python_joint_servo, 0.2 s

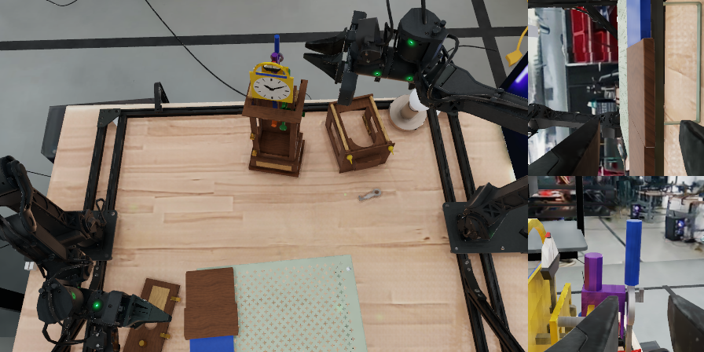R joints -42 81 65 17 -29 0, 238 -70 396, 22 98 1, 98 -22 0, 21. L joints -70 87 9 72 -60 85, -202 227 164, -17 -98 -6, 2 6 -100, 34. Camera -287 1 1009, 41 3 -91, -1 -100 -4
right.servo_j([-0.729, 1.409, 1.133, 0.294, -0.511, -0.004])
right.gripper.move(0.021)
left.servo_j([-1.223, 1.523, 0.159, 1.255, -1.046, 1.483])
left.gripper.move(0.034)

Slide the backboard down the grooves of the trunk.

left.servo_j([-1.229, 1.552, 0.165, 1.266, -1.046, 1.472])
